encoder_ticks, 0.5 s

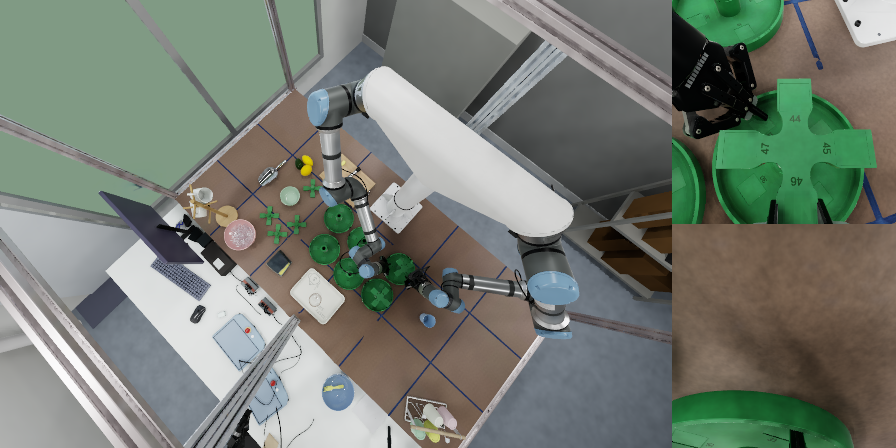R joints 24 -16 30 -44 141 118, 325 212 21, -49 36 -79, -58 -81 -1, 0. L joints -36 -88 -113 -126 -128 34, 312 333 118, -11 -30 -95, -96 28 3, 33. Camera 554 -51 1503, -13 -12 -98, -67 74 0
2323,1869,2384,1549,3650,3393,0,1634,1051,758,618,596,2434,33

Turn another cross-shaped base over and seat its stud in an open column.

2323,1869,2382,1548,3650,3393,0,1626,1054,748,629,588,2437,52
